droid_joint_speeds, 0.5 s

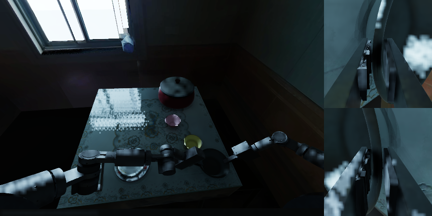R joints 125 -24 -144 -82 111 63 7, 431 -389 54, -8 69 -72, 8 -71 -70, 10. L joints 41 106 3 -44 -53 32 -92, 413 -228 54, 8 -69 -72, 9 -71 69, 10. Torso joints 108. Base. Camera 59 0 864, 71 -1 -70, 0 -100 0

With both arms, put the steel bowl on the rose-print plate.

[0.04, 0.05, 0.03, -0.09, -0.01, 0.04, 0.09, 1.00, -0.06, -0.04, 0.02, -0.15, 0.04, 0.07, -0.13, 1.00, 0.000, 0.000, 0.000, 0.000]
